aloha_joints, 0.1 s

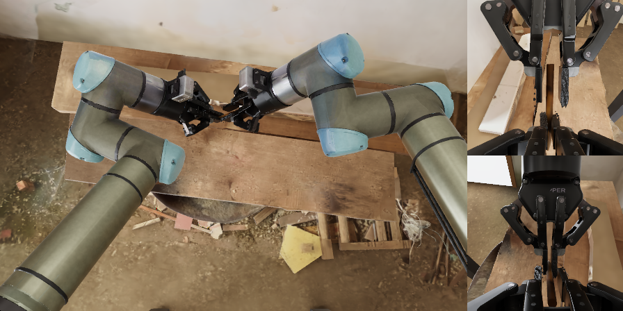R joints 101 -60 79 -118 -51 105, 639 39 226, -1 64 -77, 100 1 0, 21. L joints 66 -60 90 -143 -130 -122, 640 71 197, 0 -71 -71, -100 0 1, 7. Camera 336 25 973, 26 0 -97, 0 -100 0
[1.150, -1.050, 1.579, -2.500, -2.271, -2.132, 0.08, 1.770, -1.040, 1.371, -2.058, -0.898, 1.831, 0.24]

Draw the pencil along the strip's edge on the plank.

[1.150, -1.050, 1.579, -2.500, -2.271, -2.132, 0.01, 1.773, -1.031, 1.371, -2.063, -0.898, 1.835, 0.24]
